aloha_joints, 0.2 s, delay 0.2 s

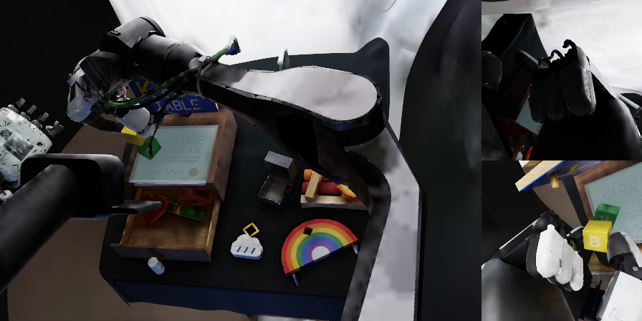R joints -1 -115 98 13 -38 -102, 445 186 143, -4 -16 -99, -26 -95 17, 29, tips 13 95 75, 12 40 80, 17 73 10, 36 72 1, 51 71 -11. L joints 89 -31 44 158 83 -79, 412 369 142, 38 -2 -92, 80 -48 35, 16, tips 39 -92 72, 37 -48 74, 22 -73 14, 35 -72 0, 48 -70 -14. Camera -5 -194 724, 53 26 -80, 14 -97 -22
[1.553, -0.549, 0.771, 2.751, 1.442, -1.374, 0.17, 0.039, -0.092, 0.072, 0.037, -0.048, 0.074, 0.022, -0.073, 0.014, 0.035, -0.072, 0.000, 0.048, -0.070, -0.014, -0.011, -2.012, 1.708, 0.227, -0.655, -1.779, 0.29, 0.013, 0.095, 0.075, 0.012, 0.040, 0.080, 0.017, 0.073, 0.010, 0.036, 0.072, 0.001, 0.051, 0.071, -0.011]

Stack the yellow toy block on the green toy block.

[1.553, -0.549, 0.771, 2.751, 1.442, -1.374, 0.23, 0.039, -0.091, 0.071, 0.037, -0.049, 0.074, 0.022, -0.073, 0.014, 0.035, -0.072, 0.000, 0.048, -0.070, -0.014, -0.027, -2.046, 1.748, 0.192, -0.671, -1.791, 0.00, 0.013, 0.095, 0.075, 0.012, 0.040, 0.080, 0.017, 0.073, 0.010, 0.036, 0.072, 0.001, 0.051, 0.071, -0.011]
